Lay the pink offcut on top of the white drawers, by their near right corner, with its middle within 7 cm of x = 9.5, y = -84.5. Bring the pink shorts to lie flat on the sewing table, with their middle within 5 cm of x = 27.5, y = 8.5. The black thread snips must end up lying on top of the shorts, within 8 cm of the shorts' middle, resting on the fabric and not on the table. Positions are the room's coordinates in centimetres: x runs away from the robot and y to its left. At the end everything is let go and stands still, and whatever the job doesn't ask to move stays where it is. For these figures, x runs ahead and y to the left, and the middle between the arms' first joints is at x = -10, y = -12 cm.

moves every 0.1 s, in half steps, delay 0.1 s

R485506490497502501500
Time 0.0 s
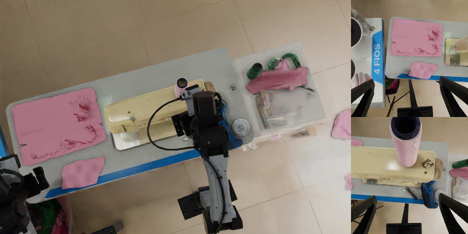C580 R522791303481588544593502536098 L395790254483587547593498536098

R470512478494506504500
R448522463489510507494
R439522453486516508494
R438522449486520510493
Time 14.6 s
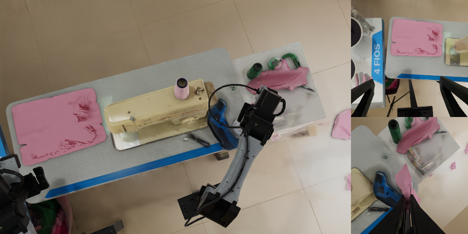C580 R577816306518593533591497459008 L395790254483587547593498536098

R573530566508508497492
R573530566508508497492
R576532565507508498492
R579534562508508497492 L500516511498500499500
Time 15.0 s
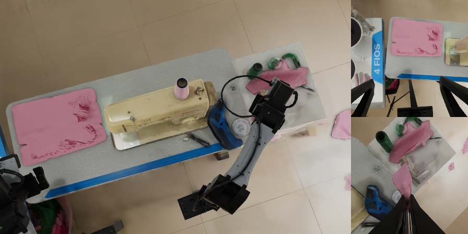C580 R588821313520592533589497454008 L395790254483587547593498536098

R580536560506510496492 L501532520494502498500
R578540553506508496492 L500552534490502498500
R580540549504508495492 L500562545490502498500
R583544540504506495492 L497570552488502498500
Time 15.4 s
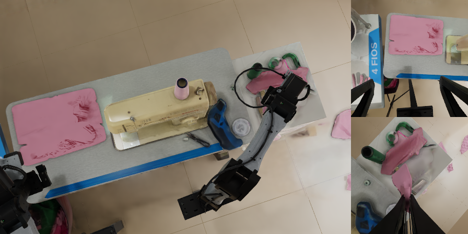C580 R601827321523592532586496449008 L396797257487590543594498534098

R585546535505506493492 L495570554490500498500
R586550526503504493492 L494566555491500501500
R587550520504502491492 L494566555491500501500
R586552516502500490492 L494566555491500501500
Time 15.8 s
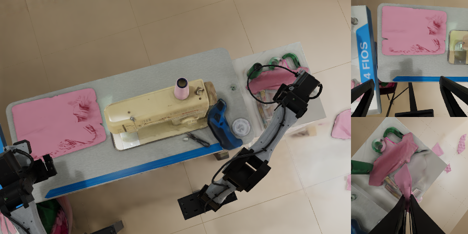C580 R612832323525592531584495446008 L397807264490592537595498532098

R586552509502500488492 L494568555489498500500
R584556509502498488492 L497570554489500500500
R584560509502498488492 L497572552489500500500
R582566510502498488492 L498572551490500498500
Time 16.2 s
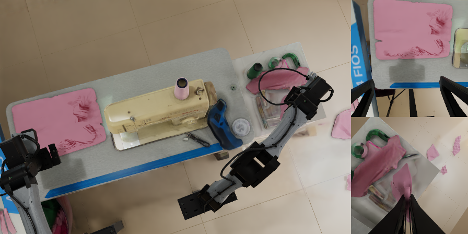C580 R625841321530591530583491444008 L397820273492595530595499530098

R580568509502498488492 L498572551488500498500
R574572509502498488492 L500572551487500499500
R573574511502498488492 L501572549487500499500
R569578511504498489492 L499556542491500501500
